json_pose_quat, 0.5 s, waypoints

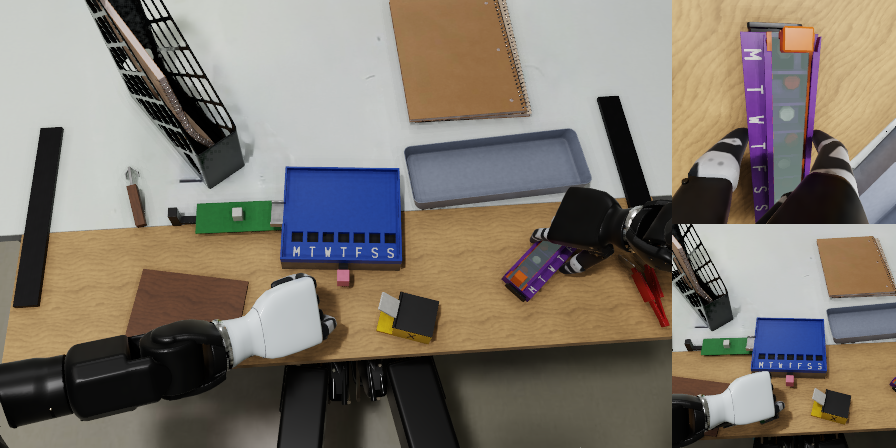R 484 -268 13, 12 13 -99, 70 70 17, 50, tips 10 35 210, 15 98 204, -3 54 137, -25 64 135, -47 75 135. L 363 89 49, 20 -26 -94, 25 -92 31, 41, tips 6 44 187, 16 137 185, 25 88 133, 47 95 126, 69 106 120. Camera 119 51 891, 42 0 -91, -1 -100 0
{"right": {"position": [0.484, -0.268, 0.013], "rotation": [0.030, 0.380, 0.921, 0.081], "gripper": 0.050, "thumb": [0.010, 0.035, 0.210], "index": [0.015, 0.098, 0.204], "middle": [-0.003, 0.054, 0.137], "ring": [-0.025, 0.064, 0.135], "little": [-0.047, 0.075, 0.135]}, "left": {"position": [0.363, 0.089, 0.049], "rotation": [0.145, 0.976, 0.142, 0.081], "gripper": 0.041, "thumb": [0.006, 0.044, 0.187], "index": [0.016, 0.137, 0.185], "middle": [0.025, 0.088, 0.133], "ring": [0.047, 0.095, 0.126], "little": [0.069, 0.106, 0.120]}}

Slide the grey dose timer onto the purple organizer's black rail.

{"right": {"position": [0.481, -0.269, 0.012], "rotation": [0.027, 0.383, 0.920, 0.074], "gripper": 0.036, "thumb": [0.010, 0.034, 0.210], "index": [0.015, 0.099, 0.204]}, "left": {"position": [0.370, 0.087, 0.049], "rotation": [0.148, 0.953, 0.258, -0.049], "gripper": 0.027, "thumb": [0.006, 0.043, 0.187]}}
